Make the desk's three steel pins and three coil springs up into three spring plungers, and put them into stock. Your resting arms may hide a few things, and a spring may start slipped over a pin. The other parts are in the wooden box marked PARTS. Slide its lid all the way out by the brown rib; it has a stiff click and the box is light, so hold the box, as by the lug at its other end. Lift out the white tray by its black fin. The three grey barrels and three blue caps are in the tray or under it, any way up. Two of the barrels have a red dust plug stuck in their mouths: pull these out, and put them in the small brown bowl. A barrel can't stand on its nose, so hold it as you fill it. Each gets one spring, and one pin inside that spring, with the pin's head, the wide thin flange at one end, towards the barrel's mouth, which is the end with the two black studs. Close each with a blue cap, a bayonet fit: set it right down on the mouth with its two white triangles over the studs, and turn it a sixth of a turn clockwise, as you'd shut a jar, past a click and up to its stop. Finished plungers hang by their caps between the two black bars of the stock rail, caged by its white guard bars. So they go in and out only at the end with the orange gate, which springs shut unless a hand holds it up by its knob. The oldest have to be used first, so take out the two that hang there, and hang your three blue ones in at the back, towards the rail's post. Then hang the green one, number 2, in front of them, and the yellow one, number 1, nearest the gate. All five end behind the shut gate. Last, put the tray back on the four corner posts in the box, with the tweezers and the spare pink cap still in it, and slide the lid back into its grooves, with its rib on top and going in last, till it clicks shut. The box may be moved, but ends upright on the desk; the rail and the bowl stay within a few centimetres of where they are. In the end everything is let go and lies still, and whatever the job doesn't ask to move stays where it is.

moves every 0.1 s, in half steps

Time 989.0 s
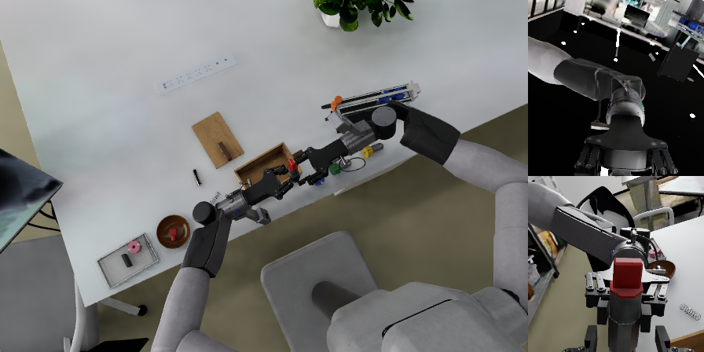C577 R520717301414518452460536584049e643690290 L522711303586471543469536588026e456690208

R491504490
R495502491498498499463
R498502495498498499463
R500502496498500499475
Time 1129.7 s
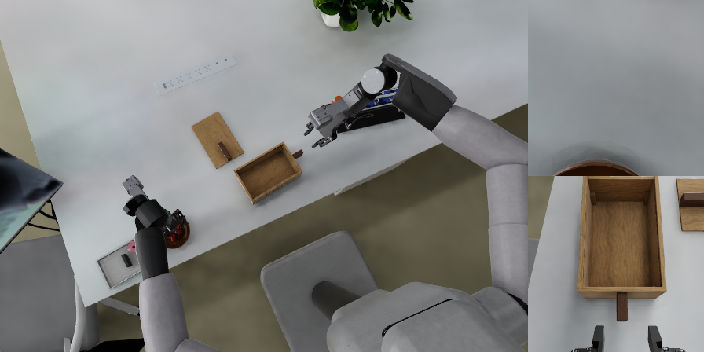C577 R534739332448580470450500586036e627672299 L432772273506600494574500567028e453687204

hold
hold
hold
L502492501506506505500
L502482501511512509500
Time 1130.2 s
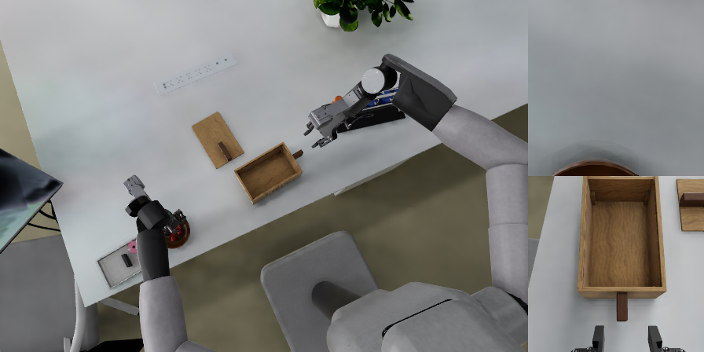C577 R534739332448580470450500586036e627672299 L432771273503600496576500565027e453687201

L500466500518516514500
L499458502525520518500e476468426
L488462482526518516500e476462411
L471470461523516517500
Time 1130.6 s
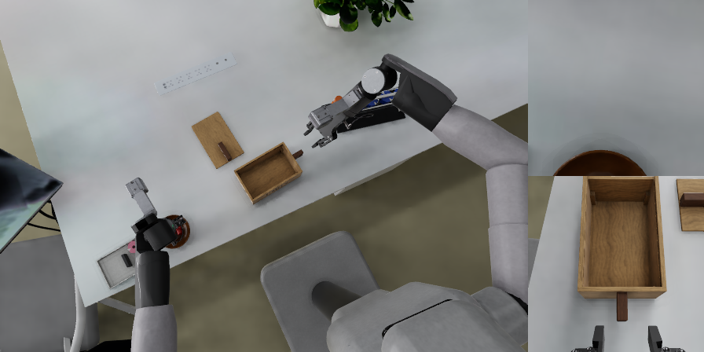C577 R534739332448580470450500586036e627672299 L430764272491599514584500555027e449682186

L461488445516508514500
L462504437508504506500
L458508437506502505500
L470504458
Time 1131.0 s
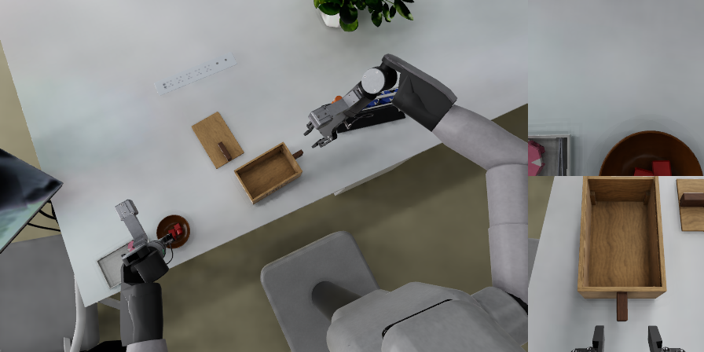C577 R534739332448580470450500586036e627672299 L422764261486597522585500552027e448676172

L472506459505500504500
L465506451509502504500
L451510432506500505500
L470506454
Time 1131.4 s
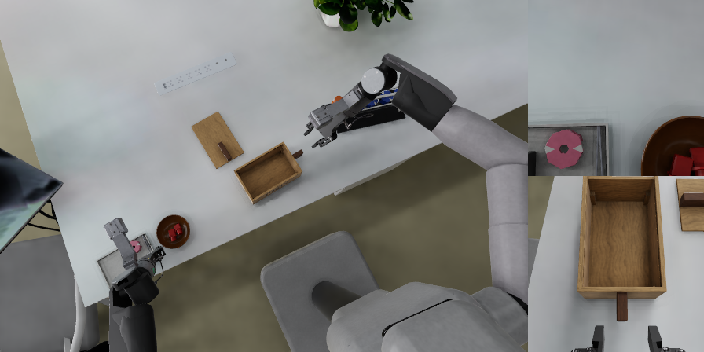C577 R534739332448580470450500586036e627672299 L415766252484595528586500551027e449671163

L474508455505500504500
L467508452508502506500
L457510435504500506500
L469506456503498503500
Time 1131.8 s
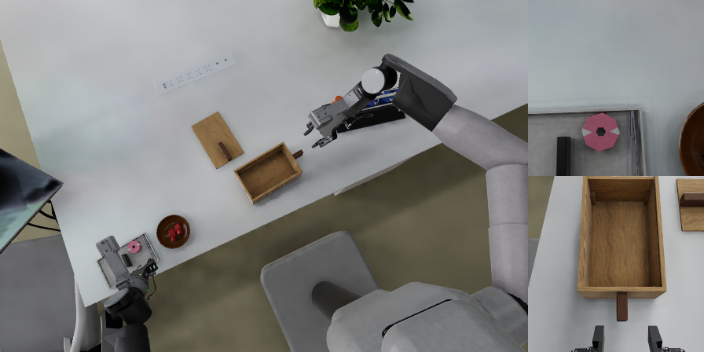C577 R534739332448580470450500586036e627672299 L409767243481592533586500551027e450666158

L474506464503498503500
L477506468505500502500
L476506465
L480504471501500503500
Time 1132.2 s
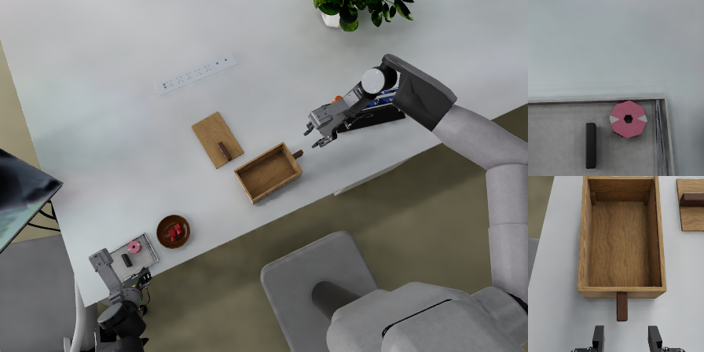C577 R534739332448580470450500586036e627672299 L404768238479591536586500550027e451663155

L485500480
L487502481501500503500
L487500485
L489502484502500501500
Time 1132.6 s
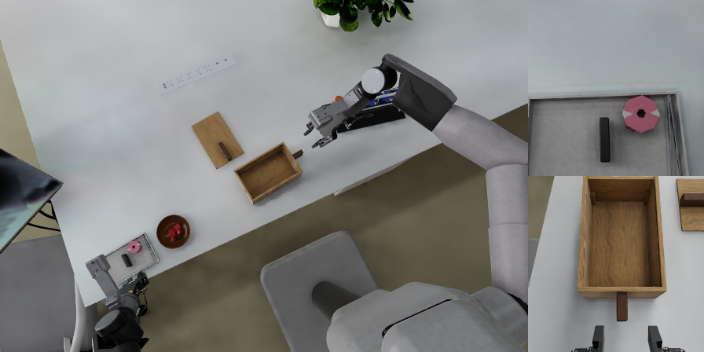C577 R534739332448580470450500586036e627672299 L402768235478590537587500550027e452662154

L489500486
L488502484501498503500
L491500490
L497500492
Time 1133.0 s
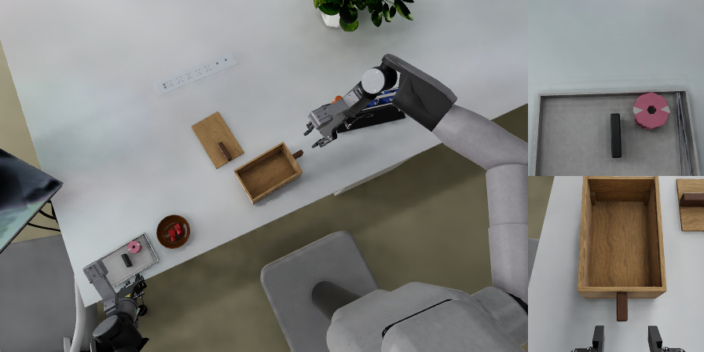C577 R534739332448580470450500586036e627672299 L401769233477590538586501550027e452661154

hold
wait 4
L488502523
L473502545
L467500564
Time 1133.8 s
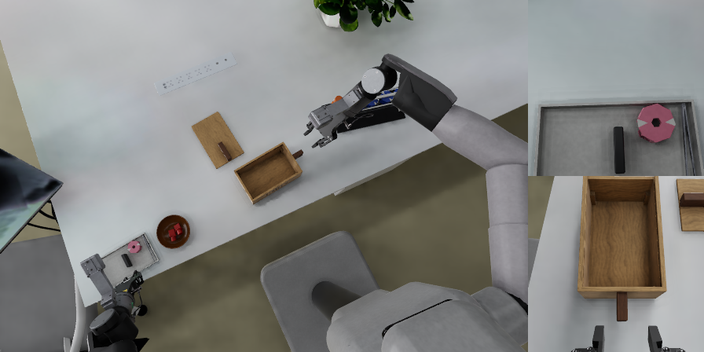C577 R534739332448580470450500586036e627672299 L397770237477590537586501551027e451665157

L466498561
L473500551
L477498542
L485498528
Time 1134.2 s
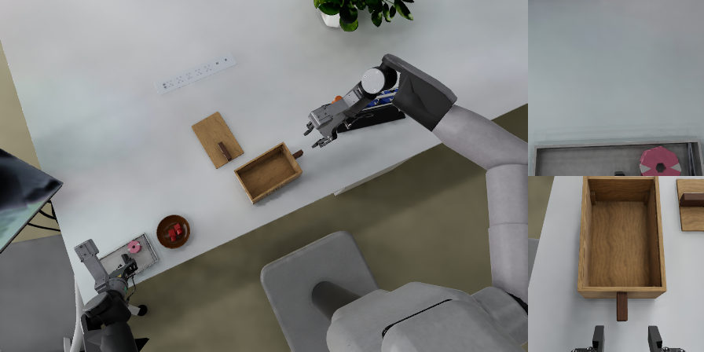C577 R534739332448580470450500586036e627672299 L393771246477590537586501551027e449672163

L492506518
L496514509
L497516507
L498514504
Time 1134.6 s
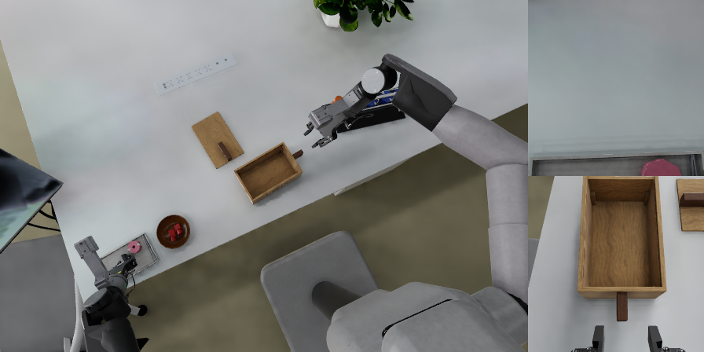C577 R534739332448580470450500586036e627672299 L392773248477590538586501551027e449674165

L499514502
L499516502
L500516500
L500514500
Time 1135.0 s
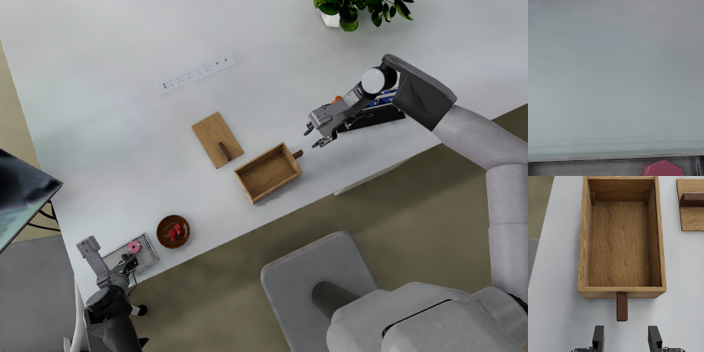C577 R534739332448580470450500586036e627672299 L391775248477590538586501551027e449675167

L500508500500502500473
L500504500500502500473
L500502500500500500486
L500500500500500500491
